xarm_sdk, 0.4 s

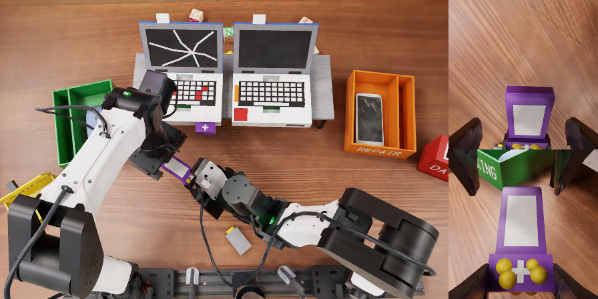R 223 104 75, 49 75 -45, 83 -55 -1, 44. L 259 163 110, -5 -8 -100, 83 -55 0, 65. Camera 24 27 902, 31 1 -95, -2 -100 -2
right.set_servo_cartesian([223.5, 104.0, 75.0, -178.8, -63.0, 55.4])
right.set_gripper_position(395)
left.set_servo_cartesian([258.7, 163.0, 110.0, 180.0, 5.5, 56.5])
left.set_gripper_position(586)

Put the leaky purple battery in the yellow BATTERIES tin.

right.set_servo_cartesian([223.2, 104.1, 75.0, -178.8, -63.0, 55.4])
right.set_gripper_position(0)
left.set_servo_cartesian([257.3, 158.7, 89.6, 180.8, 6.0, 56.0])
left.set_gripper_position(591)
